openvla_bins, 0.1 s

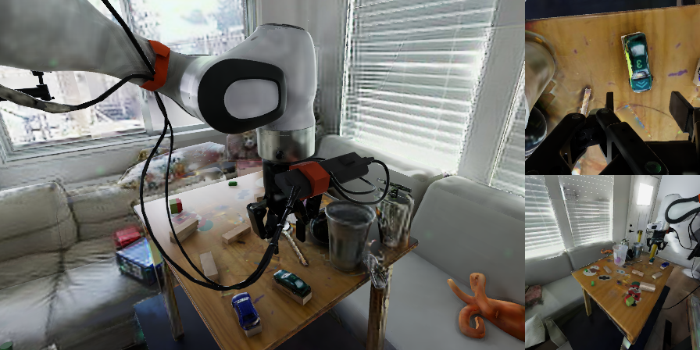R 45 121 524, 5 92 39, -86 24 -45, 56. Camera 416, -4 -92 -39

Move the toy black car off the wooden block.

129 130 127 128 125 127 160
